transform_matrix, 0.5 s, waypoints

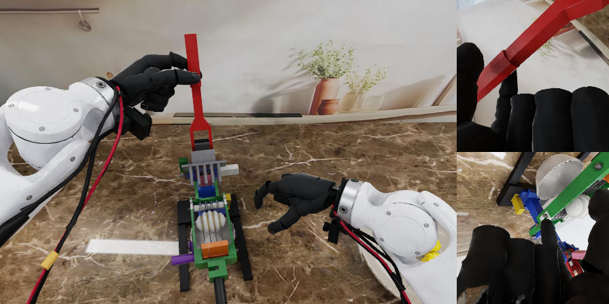R 434 -94 142, -37 81 -47, -93 -32 19, 47, tips -7 -117 205, 8 -175 197, -25 -133 94, -8 -135 88, 8 -125 80. L 572 47 380, 10 -97 22, 92 1 -40, 28, tips -9 130 200, 1 163 191, -23 131 94, -13 128 84, 4 124 76. Camera 160 -10 625, 69 0 -73, 0 -100 0
right matrix: -0.004 -0.930 -0.367 0.434 -0.502 -0.315 0.805 -0.094 -0.865 0.187 -0.466 0.142; gripper: 0.047; thumb: -0.007 -0.117 0.205; index: 0.008 -0.175 0.197; middle: -0.025 -0.133 0.094; ring: -0.008 -0.135 0.088; little: 0.008 -0.125 0.080
left matrix: -0.387 0.916 0.101 0.572 -0.240 0.006 -0.971 0.047 -0.890 -0.400 0.218 0.380; gripper: 0.028; thumb: -0.009 0.130 0.200; index: 0.001 0.163 0.191; middle: -0.023 0.131 0.094; ring: -0.013 0.128 0.084; little: 0.004 0.124 0.076

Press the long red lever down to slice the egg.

right matrix: -0.004 -0.930 -0.368 0.434 -0.502 -0.316 0.805 -0.094 -0.865 0.188 -0.466 0.142; gripper: 0.049
left matrix: 0.084 0.992 -0.097 0.468 0.005 -0.097 -0.995 0.030 -0.996 0.083 -0.014 0.382; gripper: 0.026
